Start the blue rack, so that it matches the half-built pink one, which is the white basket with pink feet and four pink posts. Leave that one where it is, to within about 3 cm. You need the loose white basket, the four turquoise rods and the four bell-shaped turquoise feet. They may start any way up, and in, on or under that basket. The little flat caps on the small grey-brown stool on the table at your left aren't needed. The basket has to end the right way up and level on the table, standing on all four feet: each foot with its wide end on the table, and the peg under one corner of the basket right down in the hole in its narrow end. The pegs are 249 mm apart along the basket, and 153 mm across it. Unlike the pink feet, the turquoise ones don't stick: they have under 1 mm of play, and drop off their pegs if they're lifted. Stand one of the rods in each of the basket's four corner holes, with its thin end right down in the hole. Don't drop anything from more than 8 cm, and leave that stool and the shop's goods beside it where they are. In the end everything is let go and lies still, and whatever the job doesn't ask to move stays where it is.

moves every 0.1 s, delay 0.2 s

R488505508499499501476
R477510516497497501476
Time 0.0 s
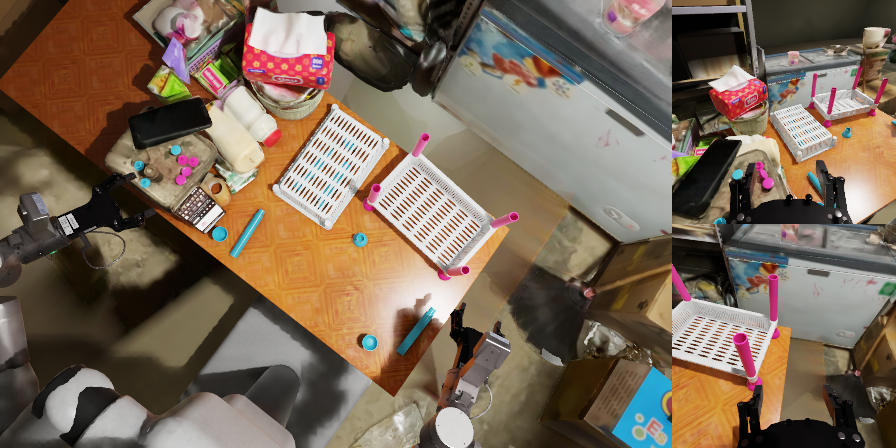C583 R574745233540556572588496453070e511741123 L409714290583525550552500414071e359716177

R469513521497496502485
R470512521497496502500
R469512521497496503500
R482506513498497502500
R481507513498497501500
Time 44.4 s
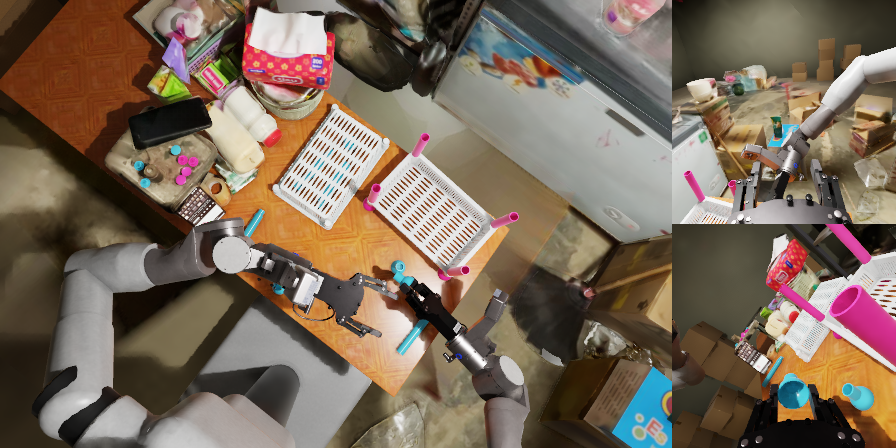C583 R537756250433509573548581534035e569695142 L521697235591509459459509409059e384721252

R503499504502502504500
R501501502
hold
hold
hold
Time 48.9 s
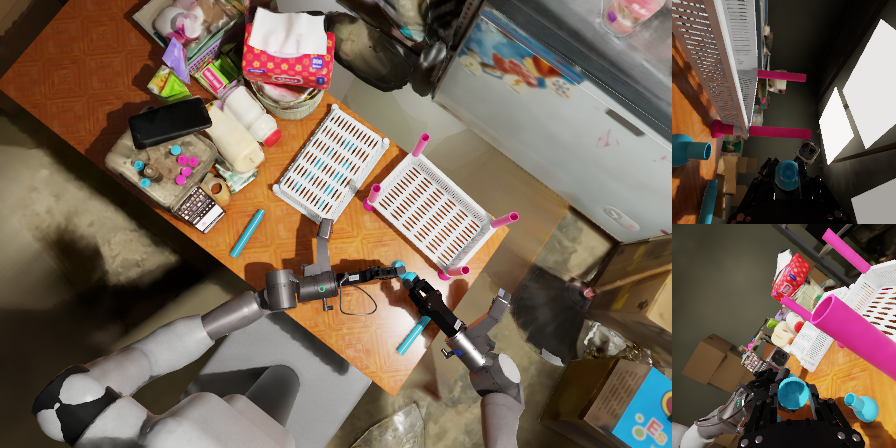C583 R538755252434502575543583535035e568698144 L536755256598496517495401511023e399743208

L499502500500500500489
L499502500500500501494
L500502500500500501494
L500502500500500500494
L500502500500500500504
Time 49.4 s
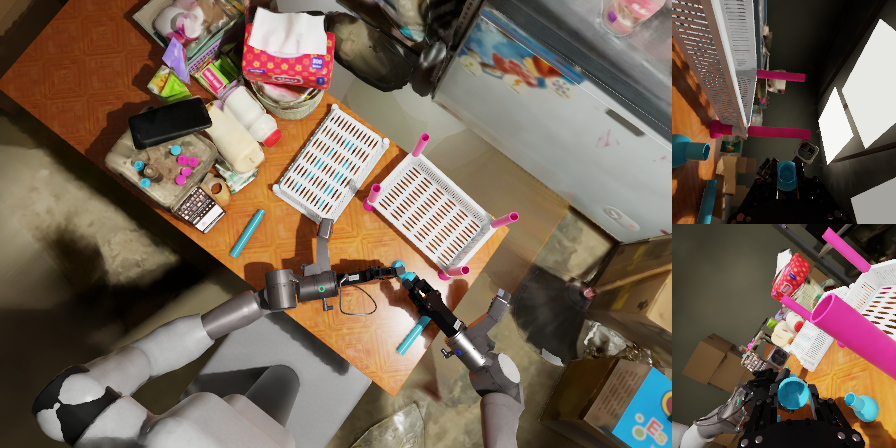C583 R538755252434502575543583535035e568698144 L536755256598496517494401511020e399743209

hold
hold
hold
R500499500500500500526
R500499500500500500526
R500500500500500500518
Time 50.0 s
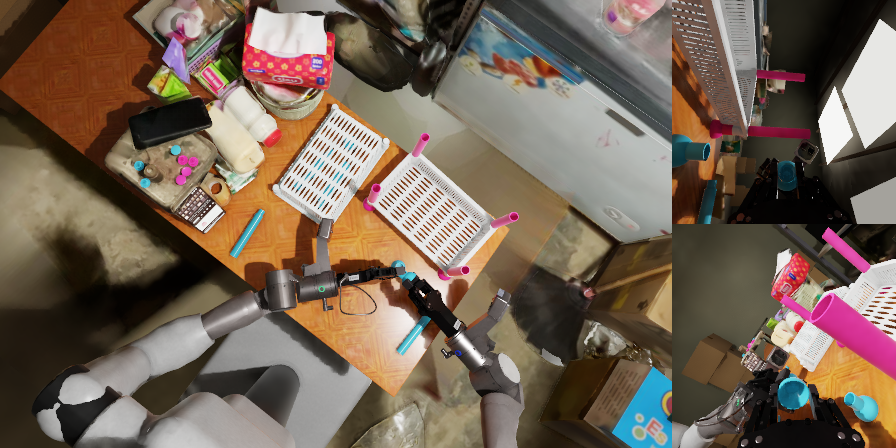C583 R538755252434502575543583535038e568698144 L536755256598496517494401511020e399743209

L500496500
L500496500
L500496500
L500498500
hold
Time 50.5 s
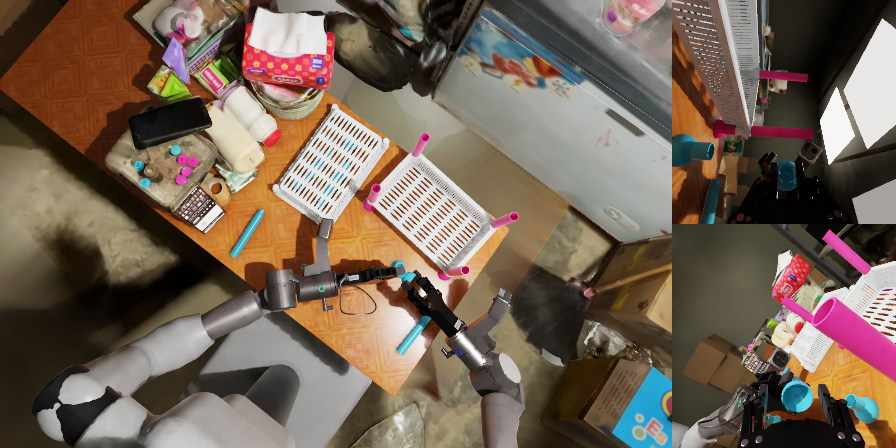C583 R538755252434502575543583535059e568698144 L536756256599497517495401511020e399743209

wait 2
R511495489e503496491
R532485468e506488473
R540480463e507485468
R525488480e503491482
R505495496
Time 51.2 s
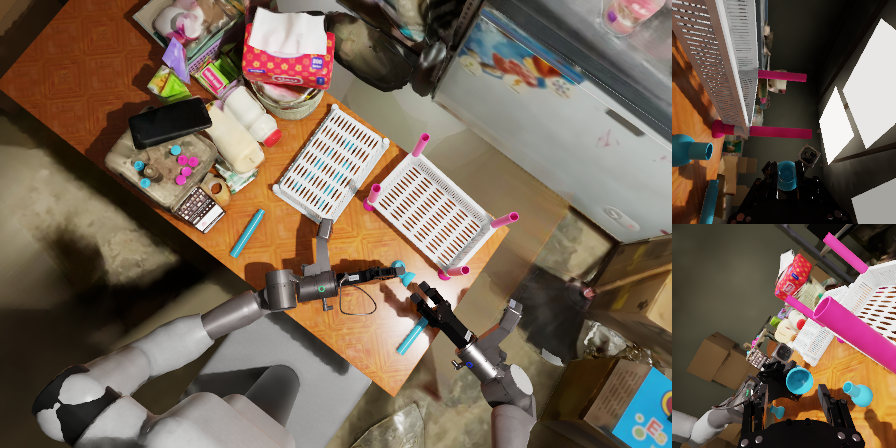C583 R545752244434502575543583535059e569696139 L536756256599497517495401511020e399743209

R498497501
R499498501
R499498501
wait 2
L502499494505503503500e497499508
L504500479520510510500e488495529
L502505467537517516500e479489551
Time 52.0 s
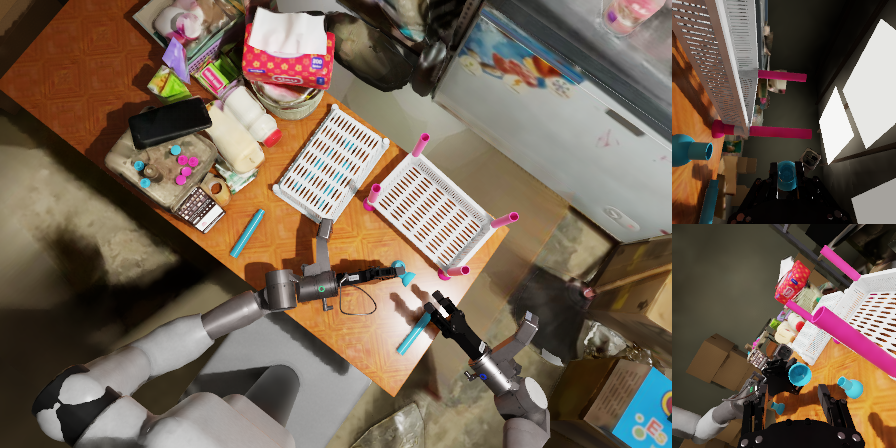C583 R549750241434502575543583535059e570694135 L536756256599497516496401510020e398742211

L492511466544520518500e475481561
L483517475539516516500e476477555
L484513486526510510500e484481537
L493506493511505504500e493491516
L499500499503502501500
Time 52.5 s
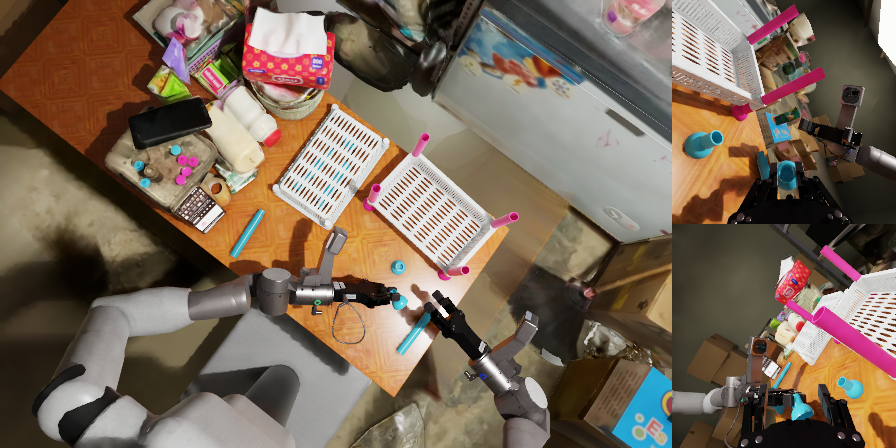C583 R549750241434502575543583535059e570694135 L533762243598521496517415451020e389736231

hold
hold
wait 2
L501503493503502502500e502500502
L502512475510508507500e506498507
L501522456520515513500e512496515
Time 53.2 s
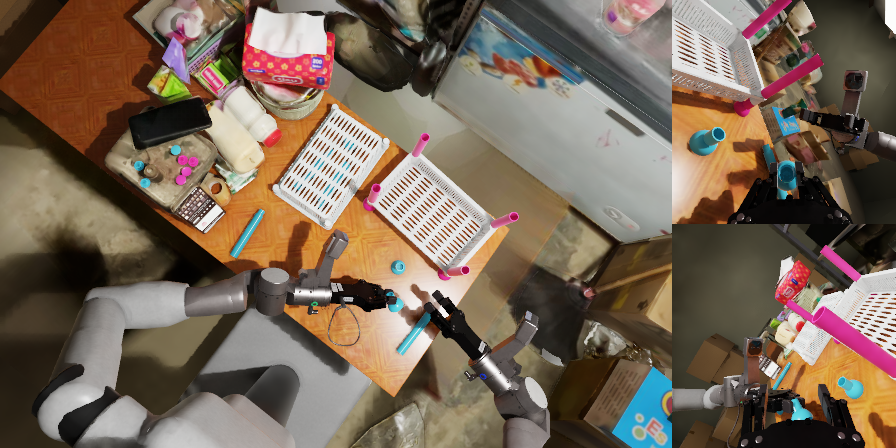C583 R549750241434502575543583535059e570694135 L532763242597524494517419444020e388734236

L497528451530520517500e517493521
L490529460537521517500e520491524
L487523476540518515500e519489525
L486515490539515511500e518488523
L490506499532511506500e514489518
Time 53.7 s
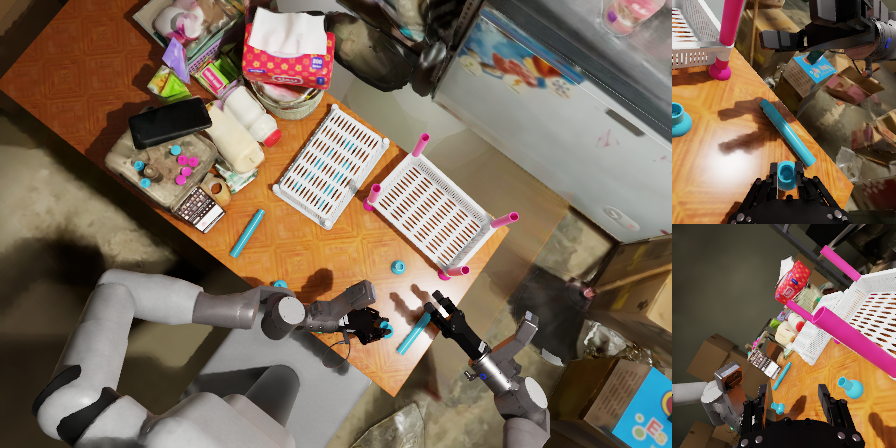C583 R549750241434502575543583535059e570694135 L528776224583555489514461409020e394731243

L494501501520507503500e509493511
L498500500508503501500e504497505
hold
hold
hold
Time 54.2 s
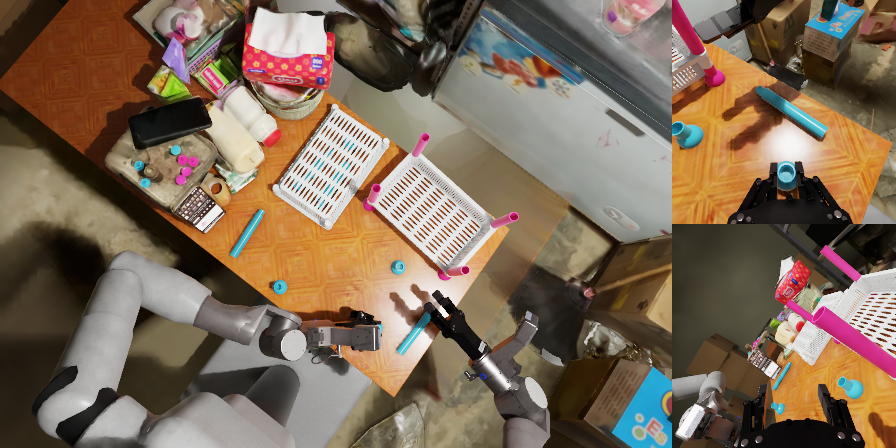C583 R549750241434502575543583535059e570694135 L525779224577564502502500400020e399727250

hold
L500500501e500500500
L500503502e499500500
L500504503e499499500
L499504502e499499500
L499502501
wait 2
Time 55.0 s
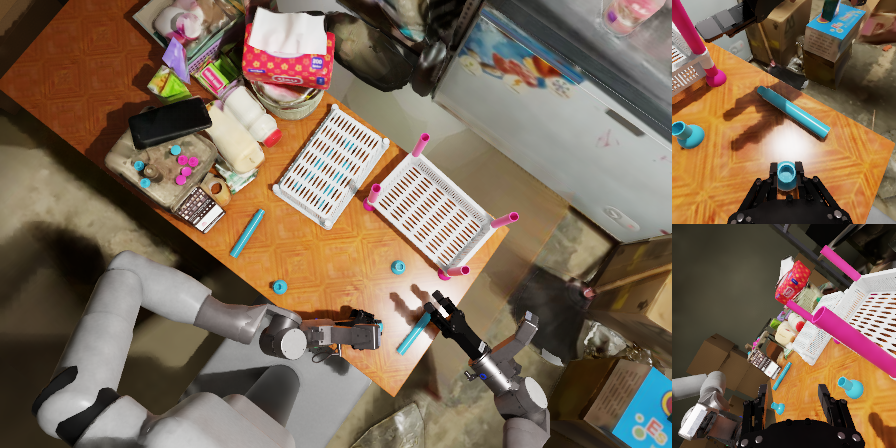C583 R549750241434502575543583535059e570694135 L525780224577564502503500400020e399727250

hold
hold
hold
L500500500500500500528
L500500500500500500528
L500500500500500500519
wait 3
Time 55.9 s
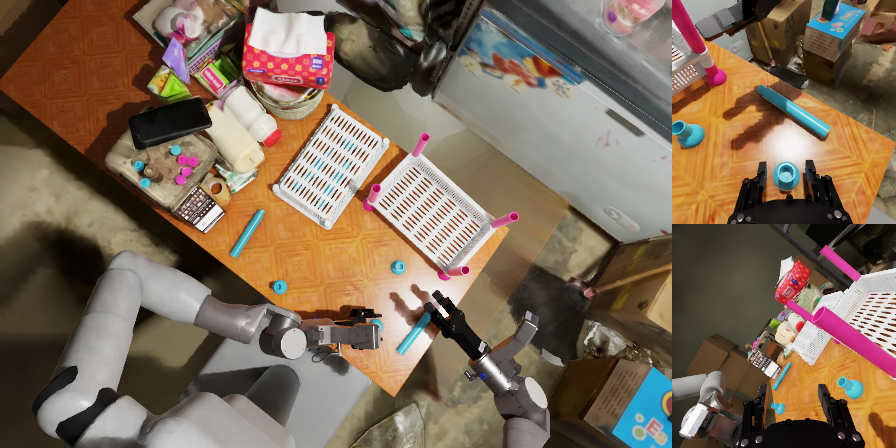C583 R549750241434502575543583535059e570694135 L525780224577564502503500400046e399727250

L495491500e494498501
L485473500e485494503
L483466499e482493503
L492479498e490496501
L498494498
hold
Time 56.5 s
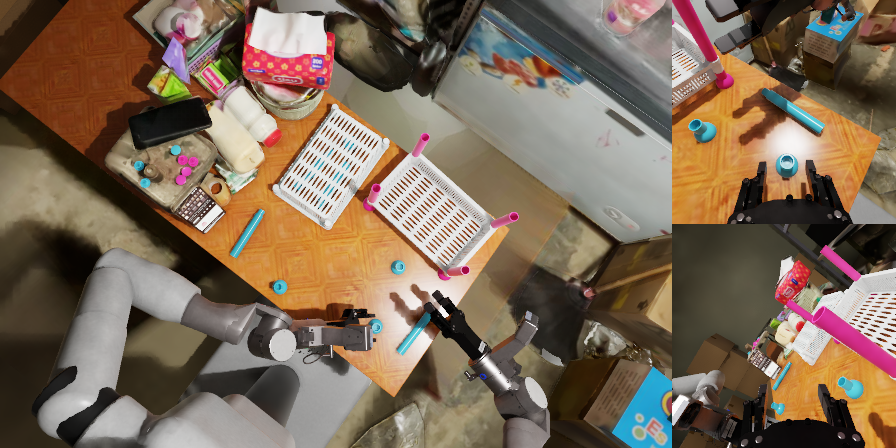C583 R549750241434502575543583535059e570694135 L520772225577564502502501400046e394725251

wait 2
L496500507499497499500e493499498
L486499528496488498500e477497495
L469500555493477496500e458493490
L449500578493469495500e443485486
L429500590495465497500e436474484
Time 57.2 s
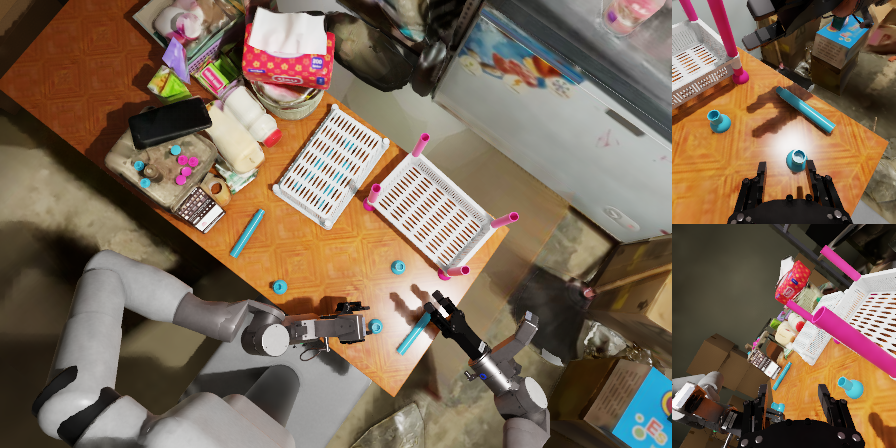C583 R549750241434502575543583535059e570694135 L516770232578562509515496401046e388723250

L417494591498465497500e439465486
L416487581502468498500e447458489
L424483564504474499500e459458493
L443482544504482499500e472463497
L466488525502490500500e485476499
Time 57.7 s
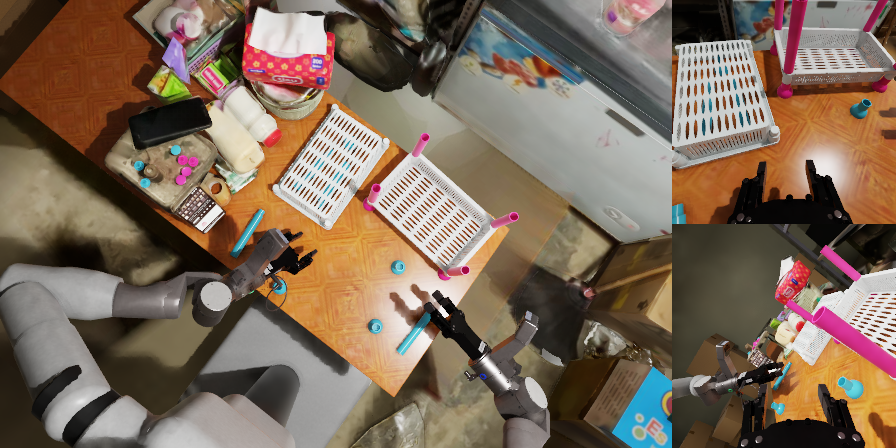C583 R549750241434502575543583535059e570694135 L479766275565557551567489426046e361710244

L487495509501496500500e494490500
L497498502
hold
hold
hold
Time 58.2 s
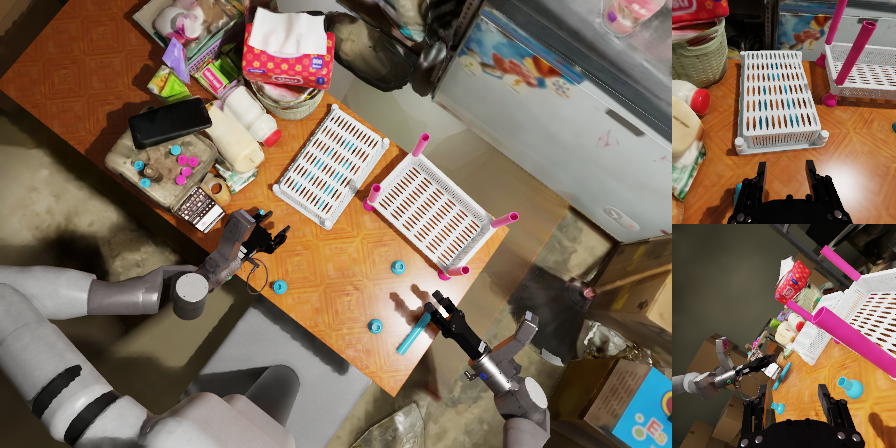C583 R549750241434502575543583535059e570694135 L467762285557555560576491436046e354700243

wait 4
R492504506500501495481
R484508512499501491481
R476508516499501488487
R474510518499502486500
R480506512500501491500
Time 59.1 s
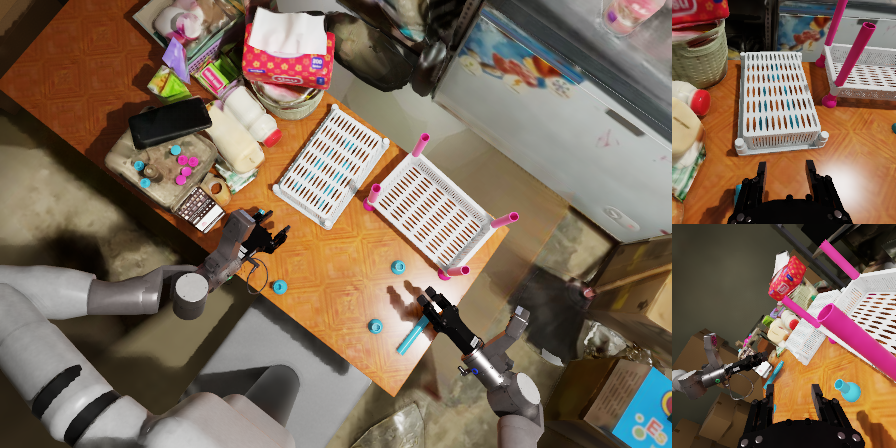C583 R545752245436509576552579534043e570693135 L467762285558555560576491436046e354700243

R480507512500501491500
R476511517499502487500
R477506513499501491500
R478506513500501490500
R477511517499502486500
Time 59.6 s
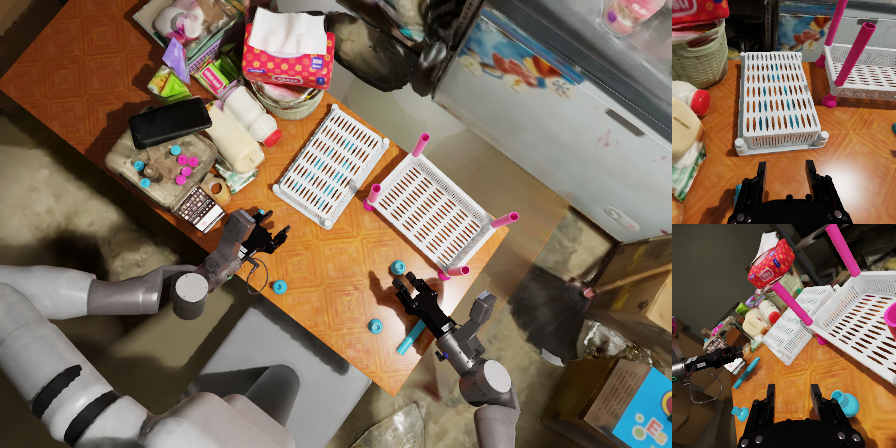C583 R534757253442524578568566531041e570692137 L467762285558555560576491436046e354700243

R477506513499500491500
R477505513500500491500
R477511517499503487500
R476506513499501491500
R476506513500500491500
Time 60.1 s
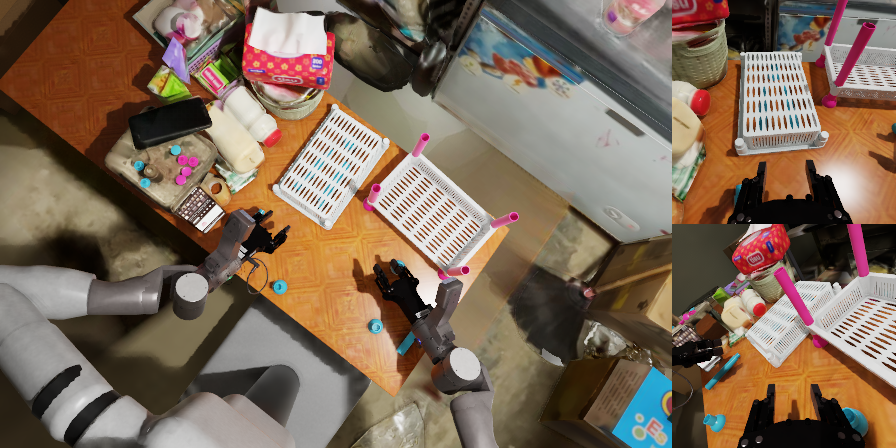C583 R524762261452536580582550526041e570692143 L467762285558555560576491436046e354700243

R477512517499502487500
R476507513499500491500
R476507513499500491500
R477512517499502487500
R475508512499500491500
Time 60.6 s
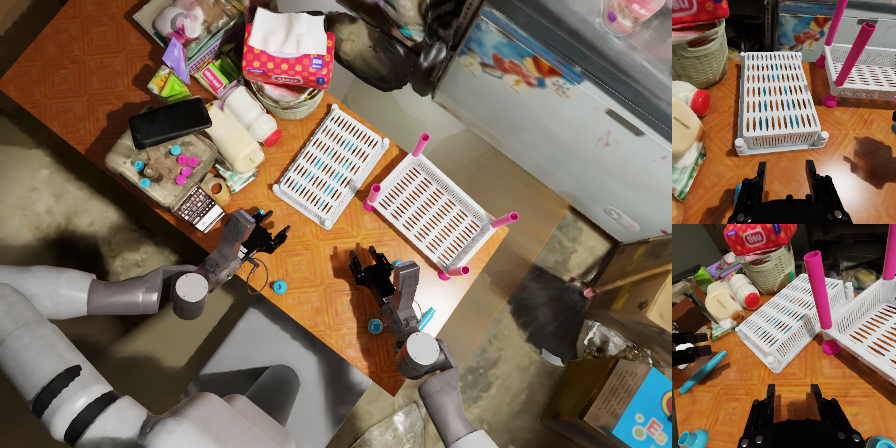C583 R513766268462546581591534523041e568694153 L467762285558555560576491436046e354700243

R477507512499500491500
R481510514499502489500
R477508514500501490500
R487506507499500495500
R490506505499500496500
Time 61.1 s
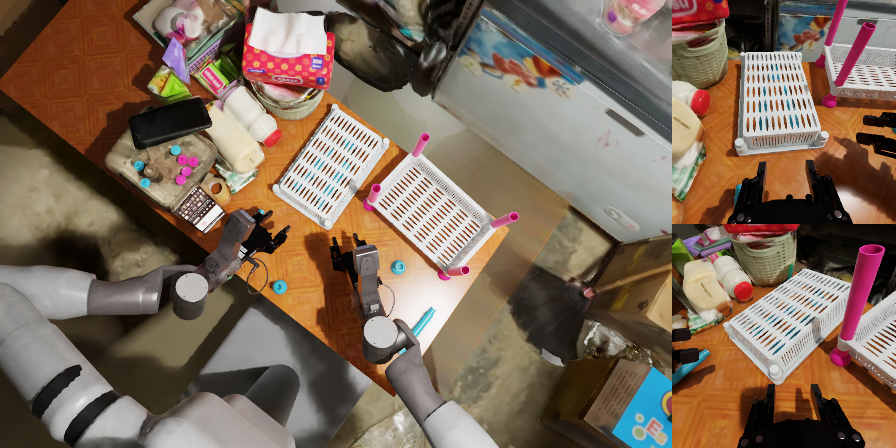C583 R503770276475553581597515520041e562696166 L467762285558555560576491436046e354700243

R493506507499502494500
R489505506499501495500
R491505504500500496500
R495505504500500496500
R495505503499500497500
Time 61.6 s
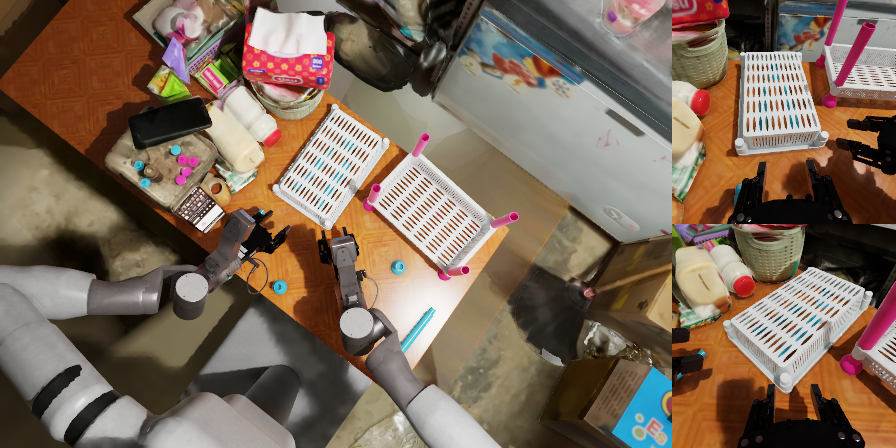C583 R497772280481556581598506519041e557698173 L467762285558555560576491436046e354700243

R495504504499501497500
R495504504500501497500
R495504503
R498504500
R501502499
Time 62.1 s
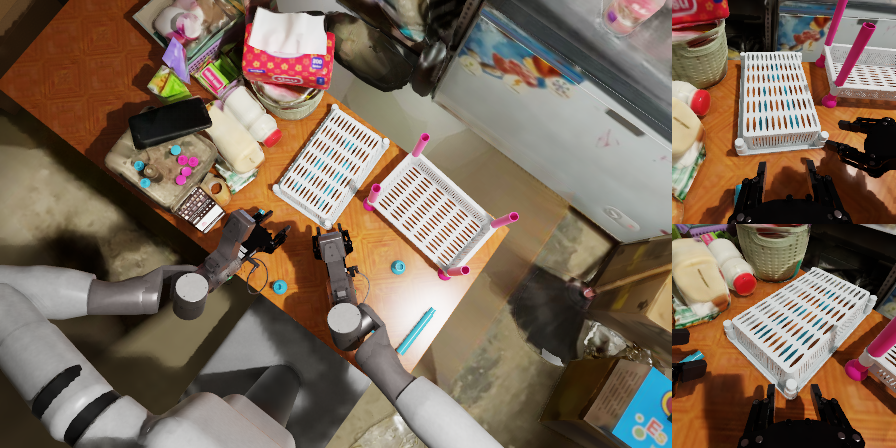C583 R494774282484557581598501518041e554699177 L467762285558555560576491436046e354700243

R501502499
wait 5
R501506504499501499500e496502504
R500520511e487507510
R497529515e480512514
R497526512e483511511
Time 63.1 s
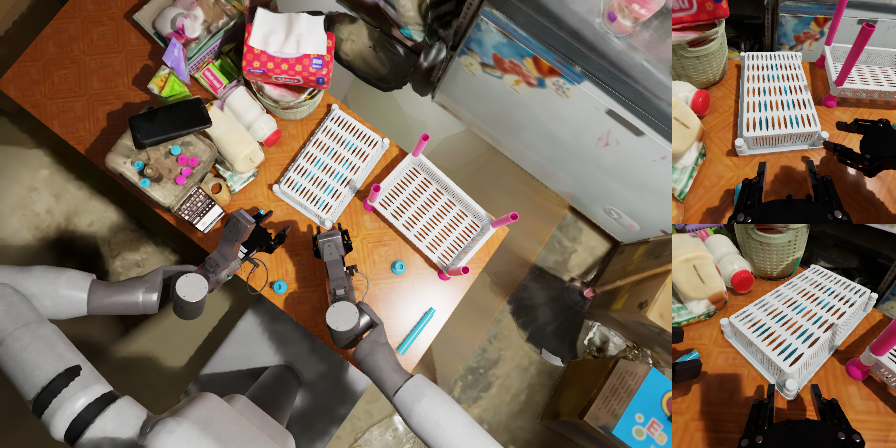C583 R495776283486557581598500517041e552700178 L467762285558555560576491436046e354700243

R499512505e491505505
R499503501
hold
hold
hold
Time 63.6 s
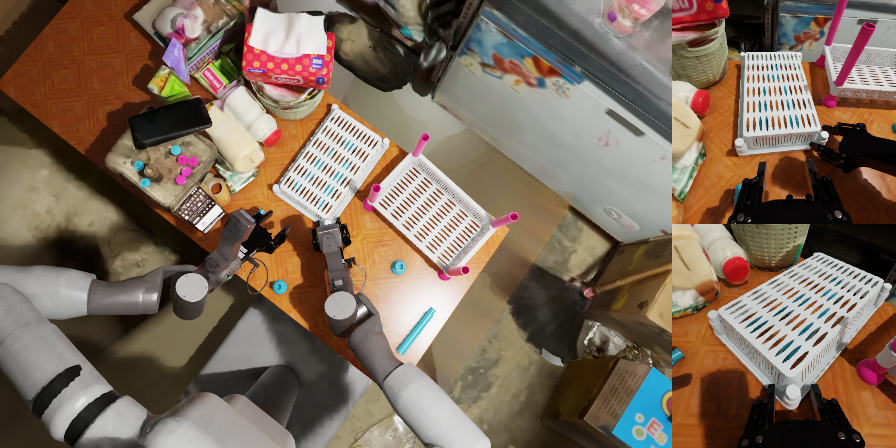C583 R494784287486558580598500517041e547703182 L467762285558555560576491436046e354700243

hold
R499500500500500500460
R499500500500500499460
R500500500500500499473
R500500500499500500480
R500500500499500500480
R500499500500500500480
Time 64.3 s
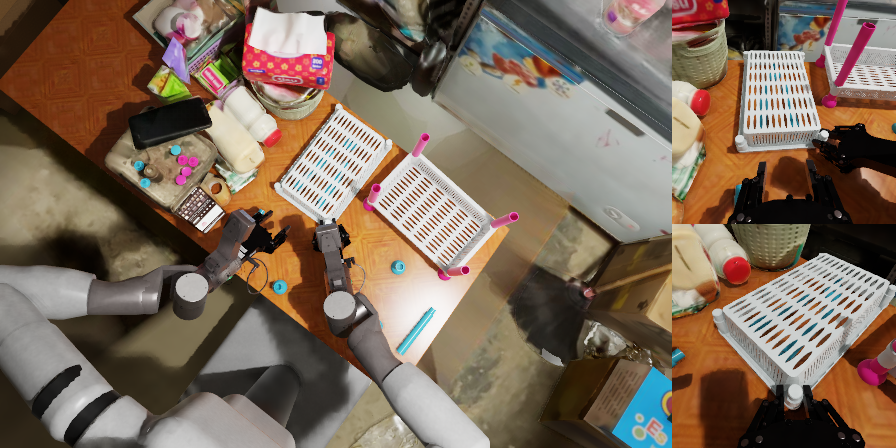C583 R494784287486558580598500517022e547703182 L467762285558555560576491436046e354700243

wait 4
R501488500
R501477500
R501463503
R500455503
R500451503
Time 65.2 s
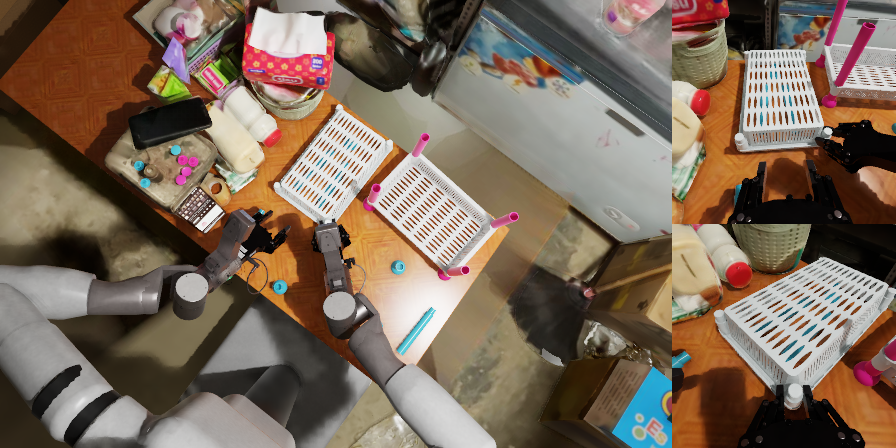C583 R494779286486559580598500517022e549700181 L467762285558555560576491436046e354700243

R500451503
R501451502
R502449502
R503447501502500502490
R503445500502501503490
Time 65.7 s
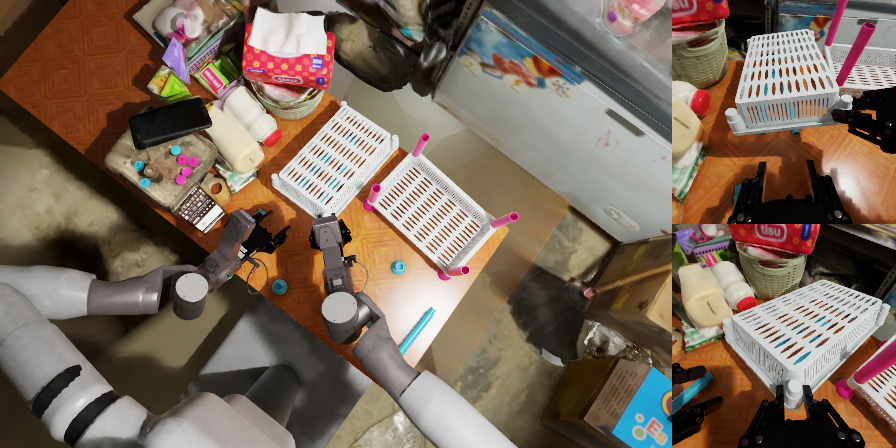C583 R494756286486559579598500517022e556689180 L467762285558555560576491436046e354700243

R505444498501501504490
R505442497502501505490
R508440496503502507490
R509441494502502508490
R514444490502502511490
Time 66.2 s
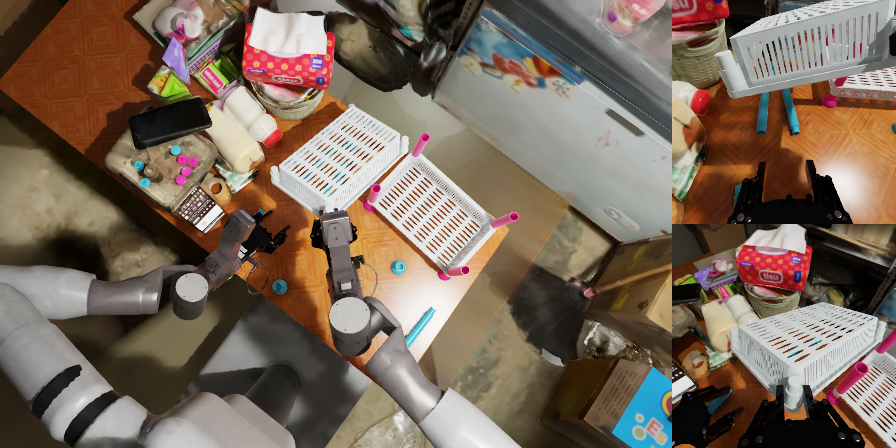C583 R495730284483557580598507516022e562679174 L467762285558555560576491436046e354700243

R516447487503503514490
R520463484503504517490
R520475482503504519490
R522489480502505519490
R522494480502505518490
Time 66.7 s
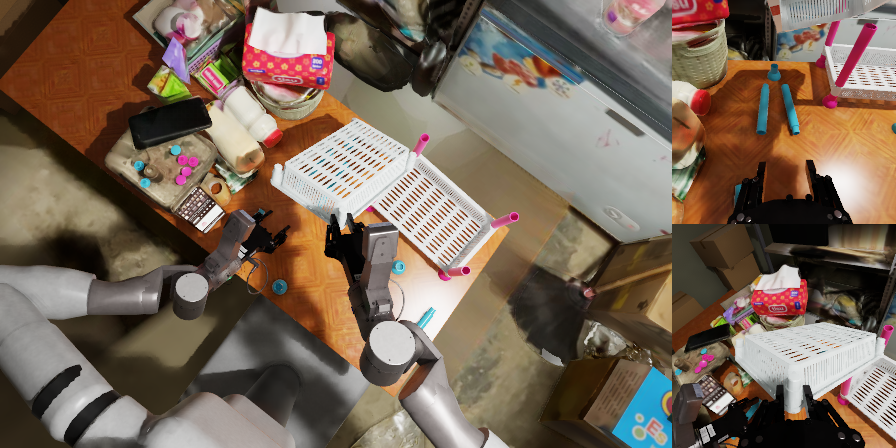C583 R502707277473549583594532512022e569674160 L467762285558555560576491436046e354700243

R521498479501504519490
R521497480501504519490
R522497480501505519490
R521496480502505519490
R521497480502505518490
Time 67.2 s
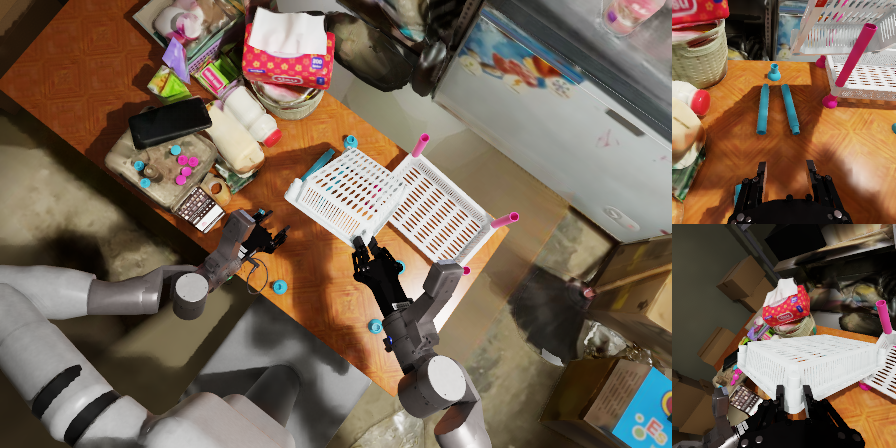C583 R512703267464536586578562507021e573679139 L467762285558555560576491436046e354700243

R521498480501504518490
R521498479501504519490
R522497480501505519490
R521498480501505519490
R521497480502504518490
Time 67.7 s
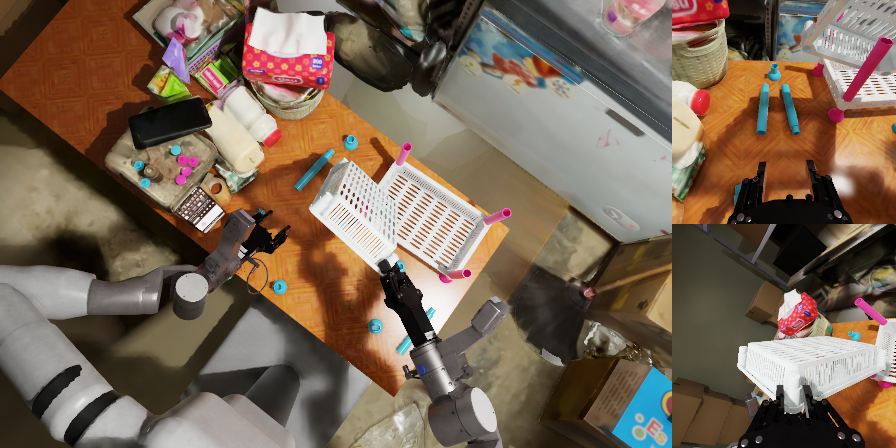C583 R522701257460520589553585505021e571680121 L467762285558555560576491436046e354700243

R513500488501503510490
R512501489500503509490
R511498487501502512490
R513500487500502511490
R508501493500501507490
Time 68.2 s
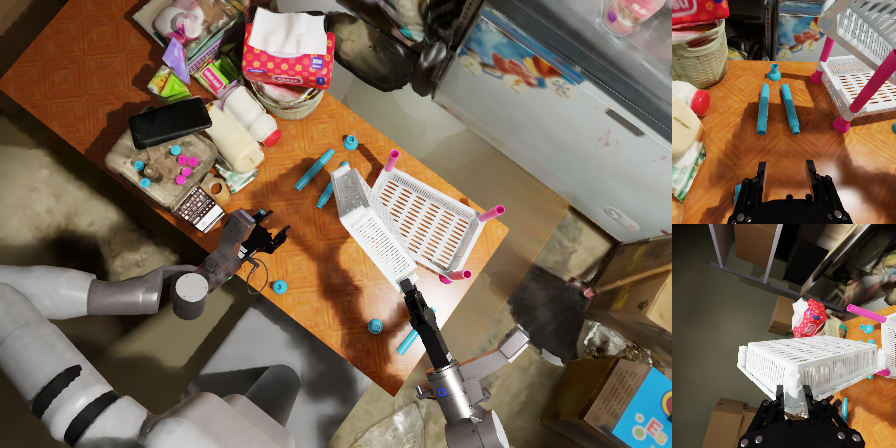C583 R529699249461508592530595504021e568679110 L467762285558555560576491436046e354700243

R507500495500502505490
R507500494500502506490
R506498493501501506490
R506501494500501506490
R506503494499502506490
